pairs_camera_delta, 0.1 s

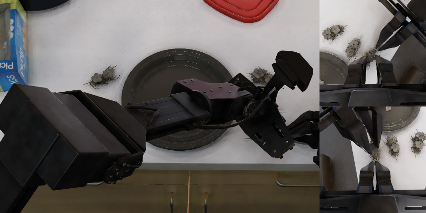R 231 53 913, -70 17 70, 25 -85 46, 3. L 195 36 895, 45 21 87, 50 75 -44, 18. Camera 852, -4 -48 -88

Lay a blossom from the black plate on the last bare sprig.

R: rotation rx=+0.0 ry=+0.0 rz=+0.0 grip=-3 | L: position x=+7 y=-3 z=+0 rotation rx=+1.0 ry=+0.6 rz=-0.3 grip=-7
